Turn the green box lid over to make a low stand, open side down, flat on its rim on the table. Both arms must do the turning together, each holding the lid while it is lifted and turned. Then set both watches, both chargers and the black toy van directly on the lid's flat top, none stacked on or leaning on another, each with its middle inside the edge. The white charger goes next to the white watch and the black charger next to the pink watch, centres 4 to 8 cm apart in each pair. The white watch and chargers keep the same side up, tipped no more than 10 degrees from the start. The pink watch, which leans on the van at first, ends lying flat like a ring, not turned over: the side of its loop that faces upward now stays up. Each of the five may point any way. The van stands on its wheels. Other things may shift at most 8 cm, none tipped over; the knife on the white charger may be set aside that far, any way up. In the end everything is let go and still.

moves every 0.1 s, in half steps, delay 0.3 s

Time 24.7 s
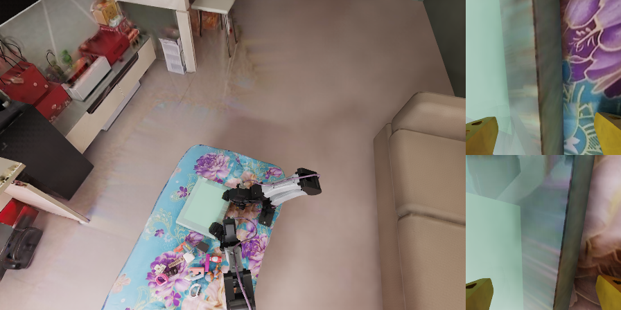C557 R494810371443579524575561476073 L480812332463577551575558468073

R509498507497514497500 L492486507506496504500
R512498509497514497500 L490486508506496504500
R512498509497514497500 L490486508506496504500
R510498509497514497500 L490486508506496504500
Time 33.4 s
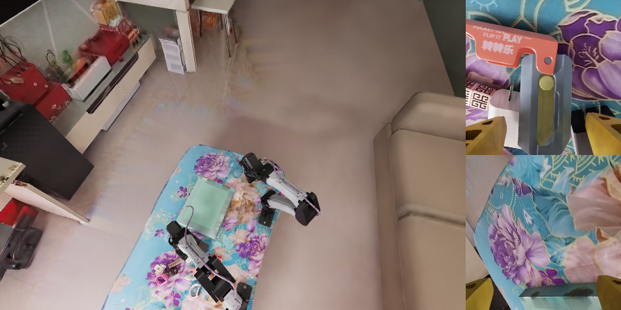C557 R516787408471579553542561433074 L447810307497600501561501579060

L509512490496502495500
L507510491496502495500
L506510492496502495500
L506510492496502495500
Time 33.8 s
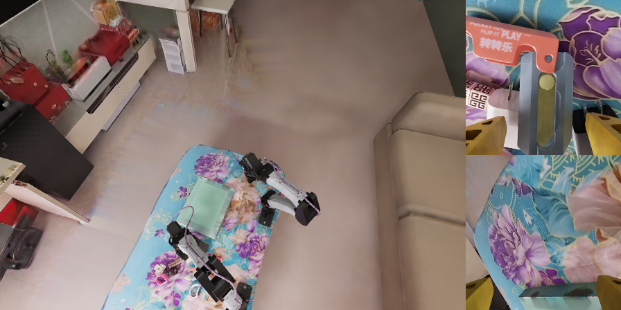C557 R516787408471580553542561433074 L447810307497600501561501579060

L506510492496502495500
L506510492496502495500
L507510491496502495500
L506510492
L506508494
L506506494
L506506494
L506506494
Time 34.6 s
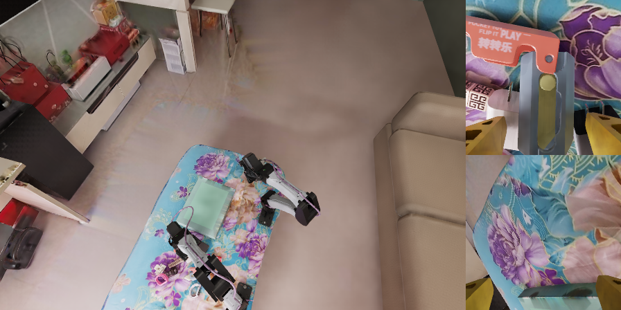C557 R516787408471580553542560433074 L447811307498600501562501578060

L506506494
L506506494497500497495
L506506494497500497495
L504504494499500498491
L505504496499500498491
L505504496499500498491
L508504499499502498491
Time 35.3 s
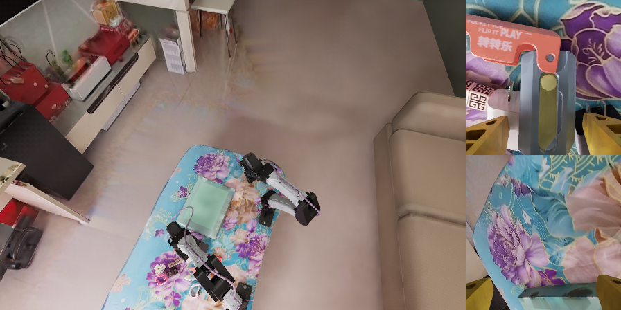C557 R516787408471580553542560433074 L447811306498600500562501578052

L508504499499502498491
L509504501501502496491
L509504501501500496491
L510504503501500496491
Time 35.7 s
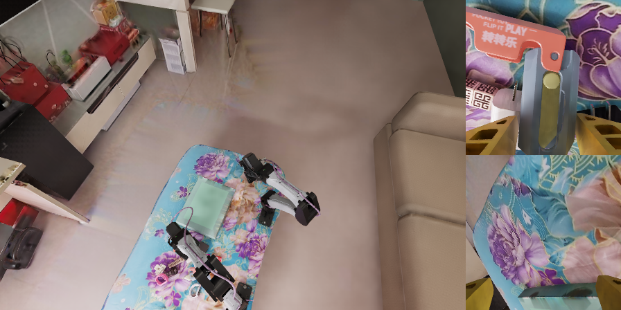C557 R516787408471580553542560433074 L447811306498600499562502579038

L510504503501500496495
L510504503501500496495
L510484503501500496495
L510464503501500496506
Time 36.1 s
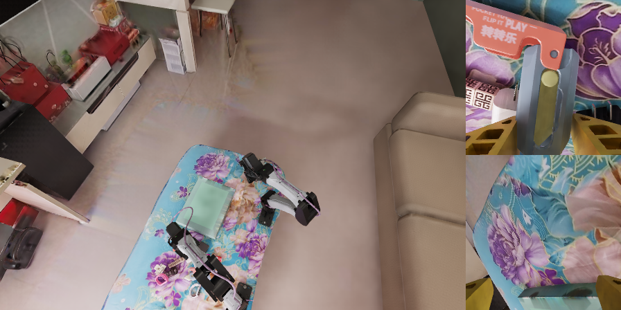C557 R516787408471580553542560433074 L447811306497600499562502578035

L508452504508506504500
L500444506515510514500
L483450512526518525500
L470458517533522533500
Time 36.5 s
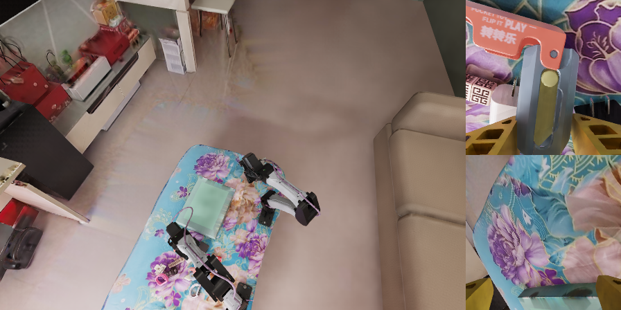C557 R516787408471580553542560433074 L448810305501600498562501578035

L444476526537524538500
L423488534539524539500
L415494541541526543500
L416492545543528544500
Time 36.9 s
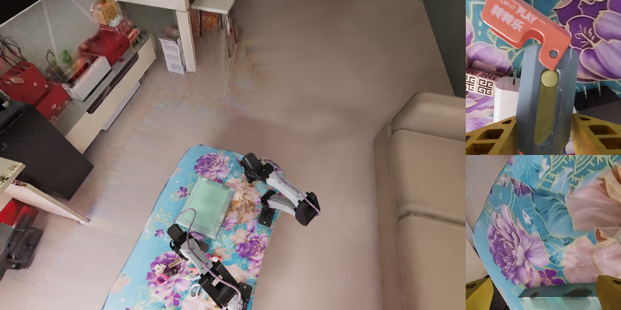C557 R516787408471580553542560433074 L448807304493599508569499573035

L436480542534522537500
L450486539530518530500
L460488536525514527500
L466496529521510524500
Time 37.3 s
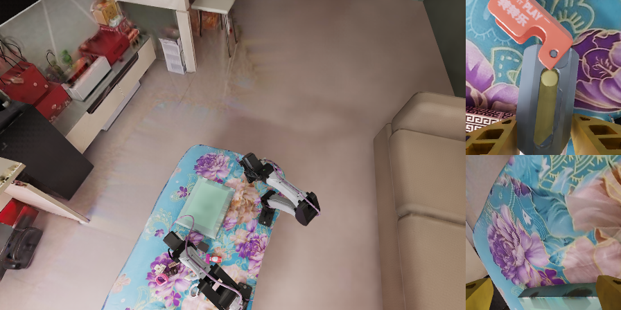C557 R516787408471580553542560433074 L440812306484596521575498566035

L468494524518508521500
L470490523515506518500
L474494522514504514500
L479498518510502511500
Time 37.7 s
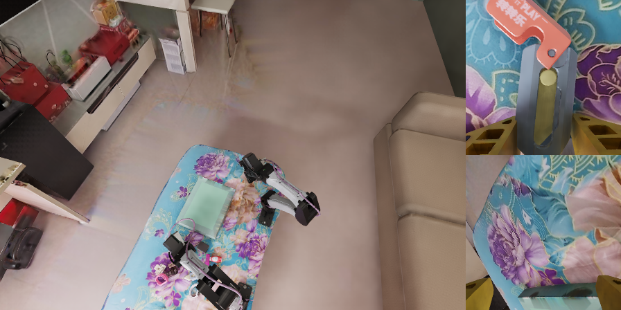C557 R516787408471580553542560433074 L437815308479593530579498561035

L482502515508500510500
L483504512507500508500
L484504510505500509500
L486504509505500507500
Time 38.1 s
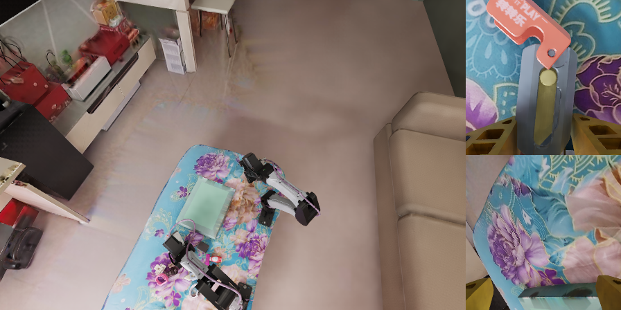C557 R516787408471580553542560433074 L436815309476591533580499560035

L489502506505500507500
L491500505504500505500
L487494507505500507500
L487494507505500507500
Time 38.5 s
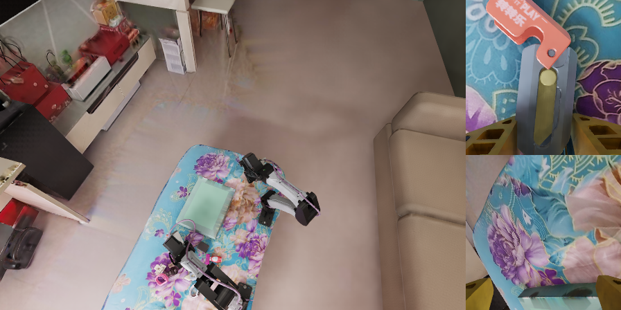C557 R516787408471580553542560433074 L435817310476591534580499560035

L487494507505500507500
L487494507505500507500
L489492506504500505500
L489492506504500505500
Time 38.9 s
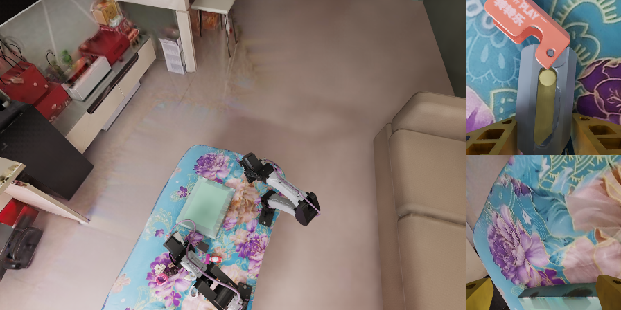C557 R516787408471580553542560433074 L435817310475591535580499560035

L489494506504500505500
L489494506504500505500
L489492506504500505500
L489492506504500505500
L490492508504500505500
L490492508504500505500
L490494508504500505500
L490494508504500505500
L490492508504500505500
L492492507504500505500
L492492507504500505500
L491492505
L492492507
L492494507
L491492505
L491492505
L492492507
L492492507502500506516
L491492505502500506516
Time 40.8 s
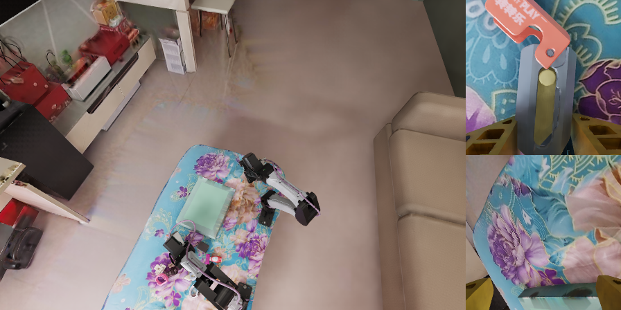C557 R516787408471580553542560433074 L435818310475590535580499560035

L491492505502500506510
L491492505
L491492505
L491492505
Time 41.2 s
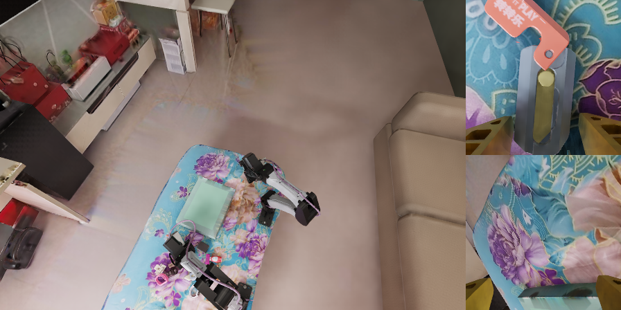C557 R516787408471580553542560433074 L435818310475590535580499560049

L494482502
L499472496
L509444484501500502500
L518414472498500501500
L531382455496502499500
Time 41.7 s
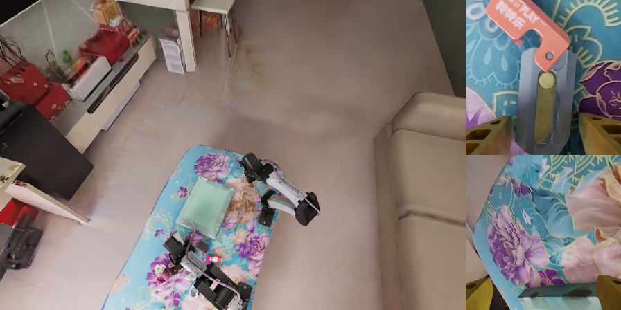C557 R516787408471580553542560433074 L434817310474590535580499560049

L539368442492502496500
L562386417489502493514
L586416395485502488514
L579484412485504486511
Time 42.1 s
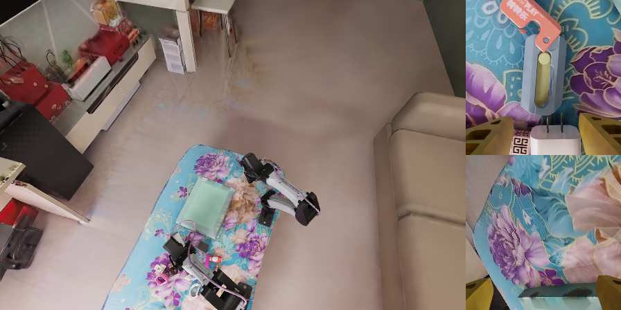C557 R516787408471580553542560433074 L437807306475591534580500560049

L562542442486504486500
L536566475489504487500
L513554493493502492500
L492520507
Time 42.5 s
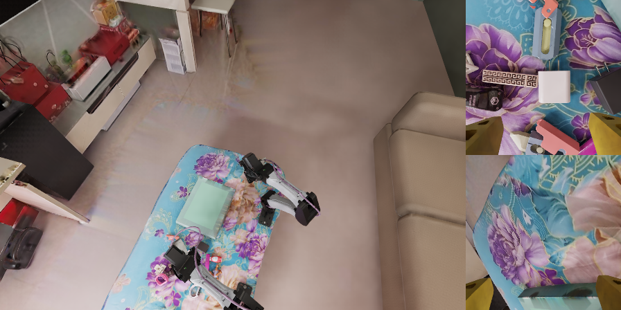C557 R516787408471580553542560433074 L447796293477593530581501559067

L489500510504500505500
L494496506
L499496503
hold
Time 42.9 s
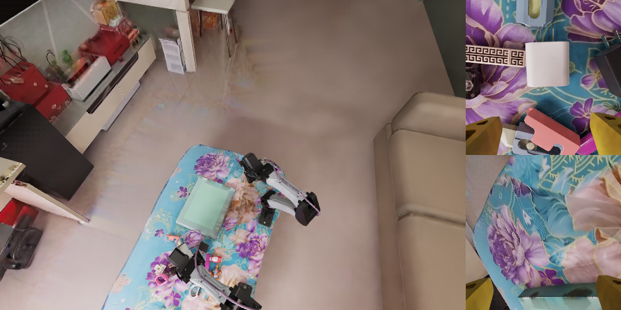C557 R516787408471580553542560433074 L449803291482595526581499559067

hold
hold
hold
hold
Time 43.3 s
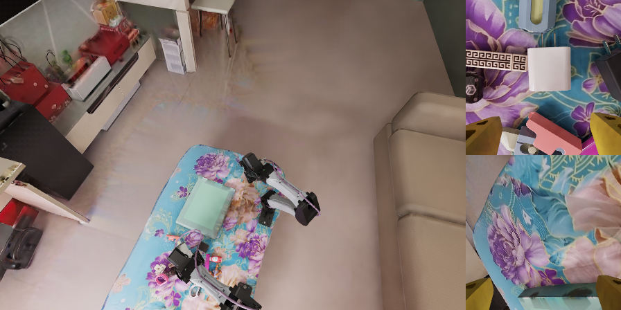C557 R516787408471580553542560433074 L448803292481594527581500559067

hold
L500496500
L500496500
L500496500
L501496502
L498496501
L498496501
L498496501
L501496502
L501496502
L500496500
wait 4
L488510521504502505500
L477522538505506507500
L477524536505504507500
L481540530
L486544520500500500500
L490544514
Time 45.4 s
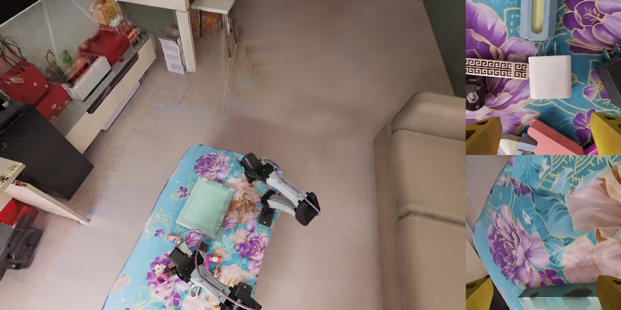C557 R516787408471580553542560433074 L446805295478593530582501557067

L493542511497500497500
L495536510
L496534508
L498532507497498497500
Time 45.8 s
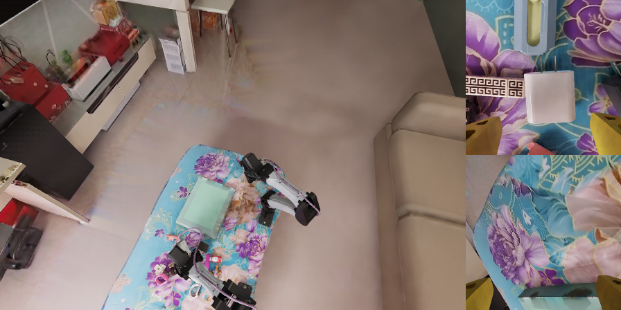C557 R516787408471580553542560433074 L445810297478593530583501556067

L498530505496498495500
L498530505496498495500
L499528504496498495500
L501524504
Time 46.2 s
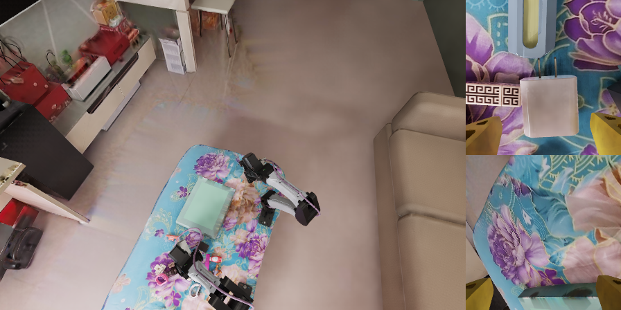C557 R516787408471580553542560433074 L445813298479593530583501556067

L501522502
L503520501
L502518499496498495500
L504518499496498495500
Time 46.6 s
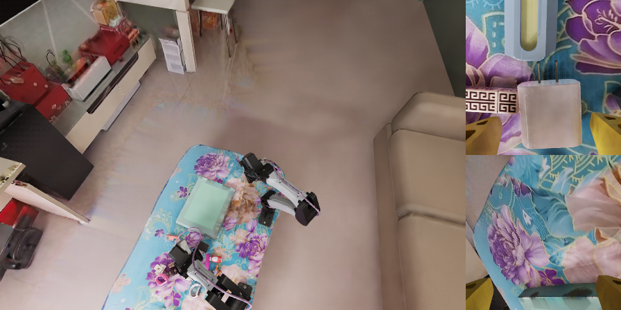C557 R516787408471580553542560433074 L445815298479593529583501556067

L504518499496498495500
L504516499496498495500
L504516499496498495500
L504516499496498495500
L504518499496498495500
L504516499496498495500
L503514501
L501510502
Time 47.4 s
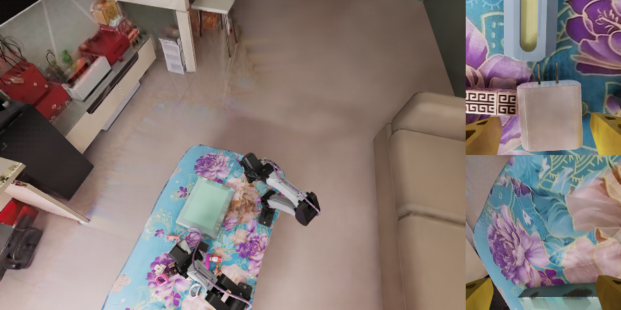C557 R516787408471580553542560433074 L445815298479593529583501556067

L501510502
L501508502
L500508500
L500508500
L501508502
L501508502
L500508500
L500508500
L500508500
L500508500
L500508500
L500506500
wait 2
